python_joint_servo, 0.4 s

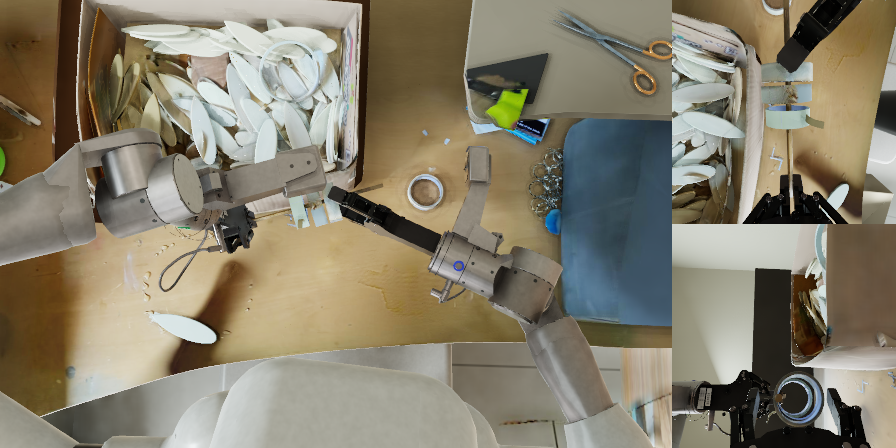R joints -18 28 -16 -110 98 41 9, 323 2 155, 40 92 -3, 2 -4 -100, 70. L joints 66 125 -59 -131 -89 58 -3, 292 118 168, 7 -25 -96, -96 -29 0, 4. Camera 106 1 1105, 19 1 -98, 3 -100 0
right.servo_j([-0.314, 0.491, -0.278, -1.920, 1.715, 0.708, 0.163])
right.gripper.move(0.070)
left.servo_j([1.157, 2.189, -1.026, -2.289, -1.552, 1.004, -0.060])
left.gripper.move(0.004)

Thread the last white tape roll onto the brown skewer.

right.servo_j([-0.417, 0.639, -0.155, -2.014, 1.684, 0.721, 0.162])
left.gripper.move(0.000)
